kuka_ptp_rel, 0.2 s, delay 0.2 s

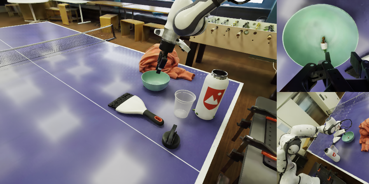R joints -34 42 27 -103 -11 147 -41, 683 -73 130, 16 18 -97, -57 82 6, 41. Camera 328 588 506, 48 -65 -58, -79 -61 2

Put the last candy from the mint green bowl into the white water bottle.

PTP_REL {A1 0.45, A2 1.12, A3 -0.32, A4 0.82, A5 -0.35, A6 0.26, A7 0.36}
GRIP(42.1)
